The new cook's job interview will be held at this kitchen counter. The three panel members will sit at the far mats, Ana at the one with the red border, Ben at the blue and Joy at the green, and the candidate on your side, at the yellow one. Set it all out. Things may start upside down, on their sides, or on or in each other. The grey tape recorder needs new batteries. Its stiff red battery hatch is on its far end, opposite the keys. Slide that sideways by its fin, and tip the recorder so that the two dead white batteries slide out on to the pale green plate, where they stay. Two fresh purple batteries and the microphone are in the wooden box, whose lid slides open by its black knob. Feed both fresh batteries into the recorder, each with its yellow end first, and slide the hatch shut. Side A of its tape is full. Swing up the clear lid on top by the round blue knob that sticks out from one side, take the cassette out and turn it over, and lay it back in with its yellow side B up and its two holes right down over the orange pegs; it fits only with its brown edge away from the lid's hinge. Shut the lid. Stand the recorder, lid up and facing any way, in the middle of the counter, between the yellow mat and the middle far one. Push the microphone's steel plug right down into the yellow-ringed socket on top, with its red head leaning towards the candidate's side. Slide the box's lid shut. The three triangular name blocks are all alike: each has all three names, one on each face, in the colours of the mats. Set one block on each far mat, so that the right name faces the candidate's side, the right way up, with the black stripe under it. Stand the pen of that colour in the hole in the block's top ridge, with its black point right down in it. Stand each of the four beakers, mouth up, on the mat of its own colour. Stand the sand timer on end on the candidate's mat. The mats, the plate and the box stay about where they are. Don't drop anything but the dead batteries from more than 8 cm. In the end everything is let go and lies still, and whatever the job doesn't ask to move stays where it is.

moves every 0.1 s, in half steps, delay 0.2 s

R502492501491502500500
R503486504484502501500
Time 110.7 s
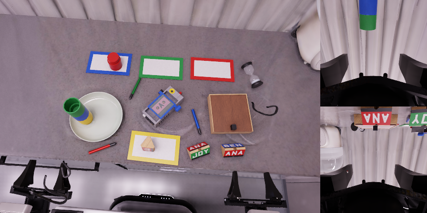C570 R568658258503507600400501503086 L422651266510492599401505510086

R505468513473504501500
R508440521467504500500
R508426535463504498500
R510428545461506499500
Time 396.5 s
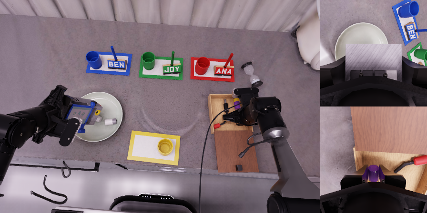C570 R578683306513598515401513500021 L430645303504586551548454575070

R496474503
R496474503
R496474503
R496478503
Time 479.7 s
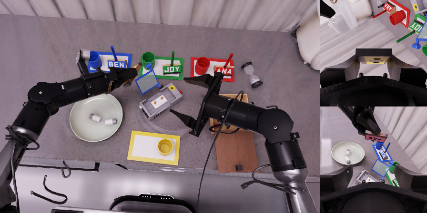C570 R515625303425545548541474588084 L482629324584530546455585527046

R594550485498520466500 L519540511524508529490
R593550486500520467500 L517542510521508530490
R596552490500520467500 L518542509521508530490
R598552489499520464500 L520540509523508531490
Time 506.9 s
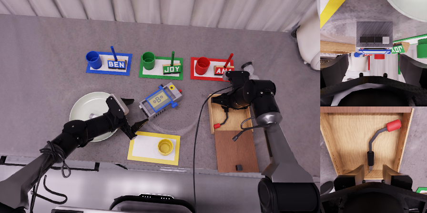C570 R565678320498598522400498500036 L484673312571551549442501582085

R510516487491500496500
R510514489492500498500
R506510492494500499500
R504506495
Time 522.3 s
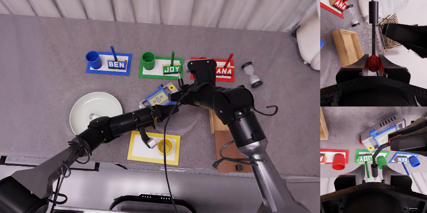C570 R522642317472581551404480480035 L514651307593510534519404478016

R575502463505520494500 L495484506480492477490
R579508464505520494500 L496488503480492477490
R586510463506522492500 L496488503480492477490
R569510475503518493500 L500490500484496482490
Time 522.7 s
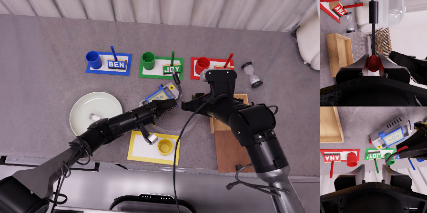C570 R532638308478580556402481488035 L513649310591504542508401492016

R569512475503516493500 L500490500486496482490
R575516473503518493500 L500488500485496480490
R584520467502520490500 L499486502484494477490
R568518479502516490500 L498488499489496481490
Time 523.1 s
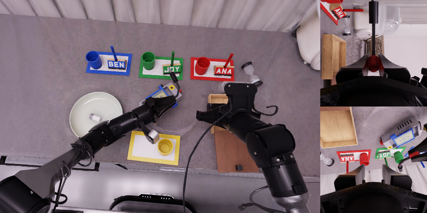C570 R542638301484578561402483496035 L512648312588500548499400502016

R568518477502516490500 L499488497489496481490
R574520475502516490500 L499486497487496481490
R585522470502520490500 L500484500484494477490
R568520479501514489500 L501484498489496481490
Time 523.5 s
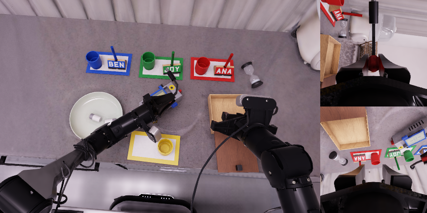C570 R553638294491576564401485504035 L512648314585497553489401511016

R568522479501514489500 L501486498489496481490
R574524475502516487500 L501486498490496480490
R585526470502518487500 L500486500486494478490
R567524481499514488500 L502486496491498482490
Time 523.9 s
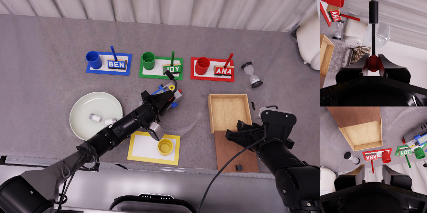C570 R563639288499574567402487513035 L511647316581494559479404519016

R568522482499514488500 L502484496492498483490
R572524479501518489500 L501482498492496480490
R582526472502520487500 L503482499488494479490
R561524483500516491500 L502482496492496483490
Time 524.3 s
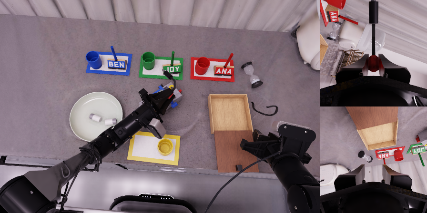C570 R574640281509571570403491521035 L511647318576493564469409527016

R564524482498516490500 L504480497494498484490
R573524477500520491500 L503480499492496483490
R585526470500524491500 L504480500490494480490
R567524481499518493500 L505478498494496484490
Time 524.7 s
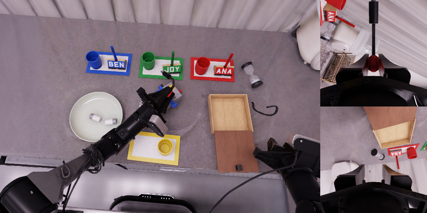C570 R584641275519568571405495531035 L510646319571492570459415532016

R565522480497520492500 L504474500493496481490
R572522474499524493500 L505472504491494478490
R566522478498522495500 L505472503492496479490
R560524482495520497500 L505472504490494475490
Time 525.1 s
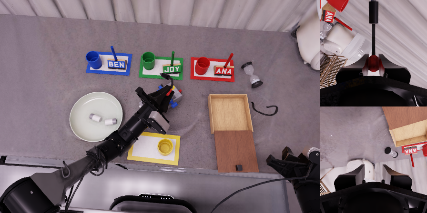C570 R593642269531564570409497542035 L510647321566492575448423538016

R552524485496518500500 L505470504486492473490
R538522494495512502500 L506468507483488470490
R527520504495506502500 L506468507481488469490
R519518511495502502500 L505468509482488467490
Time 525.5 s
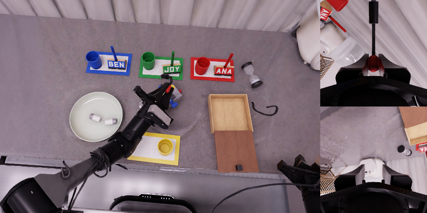C570 R601643263540563567414499552035 L509646323558493581434437542016

R517518510495502502500 L505468509484488468490
R517518510494502504500 L507468508483488470490
R517520510494502504500 L507470508483490470490
R513514510495502502500 L507470508485490471490
